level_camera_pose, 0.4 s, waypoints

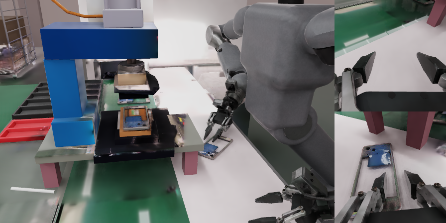R 161 504 904, -52 51 -68, -80 0 61, 35. L 195 439 462, -79 47 39, 45 1 89, 73. Camera 514, 0 40 92, 100 0 0
R540626476448551432420500561035 L549610366421547539545501589073

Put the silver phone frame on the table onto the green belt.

R540626476448551431420500560000
